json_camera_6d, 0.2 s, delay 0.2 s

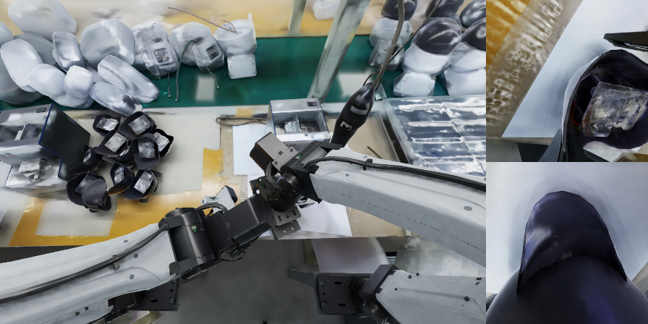R 58 129 505, -24 54 81, 37 82 -44, 96. L 31 151 481, 44 15 89, 66 -72 -21, 3. Camera 543, -2 -44 -90
{"right": {"position": [0.058, 0.129, 0.505], "rotation": [0.898, -0.197, 0.393, 0.371, 0.819, -0.438], "gripper": 0.096}, "left": {"position": [0.031, 0.151, 0.481], "rotation": [-0.609, -0.677, 0.413, 0.662, -0.721, -0.206], "gripper": 0.003}}

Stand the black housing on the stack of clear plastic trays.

{"right": {"position": [0.058, 0.126, 0.507], "rotation": [0.899, -0.192, 0.393, 0.362, 0.831, -0.423], "gripper": 0.096}, "left": {"position": [0.031, 0.151, 0.480], "rotation": [-0.609, -0.677, 0.412, 0.662, -0.721, -0.205], "gripper": 0.000}}
